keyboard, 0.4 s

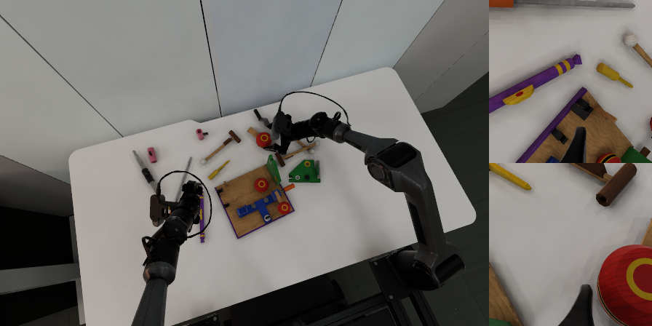R 92 877 379, -69 71 13, 18 0 98, 80. L -140 766 143, 10 82 56, 13 -57 81, 63. Camera 916, 0 95 31, 100 0 0

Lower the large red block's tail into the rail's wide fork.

R> a7 f8 w1
